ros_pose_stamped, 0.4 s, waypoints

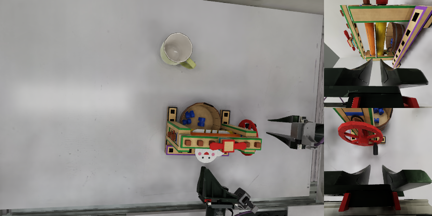R 366 -258 97, 1 76 -65, 100 -2 0, 38. L 230 -39 118, 100 -7 -6, -5 2 -100, 22. Camera 449 208 702, -5 -17 -98, 4 -99 16
right_pose: {position: {x: 0.3661, y: -0.2575, z: 0.0969}, orientation: {x: -0.648, y: -0.637, z: -0.297, w: 0.293}}
right_gripper: {position: 0.0379}
left_pose: {position: {x: 0.2296, y: -0.0391, z: 0.1179}, orientation: {x: -0.492, y: 0.535, z: -0.500, w: 0.471}}
left_gripper: {position: 0.0220}

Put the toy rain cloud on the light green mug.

right_gripper: {position: 0.0385}
left_pose: {position: {x: 0.2440, y: -0.0390, z: 0.1183}, orientation: {x: -0.491, y: 0.525, z: -0.504, w: 0.478}}
left_gripper: {position: 0.0230}
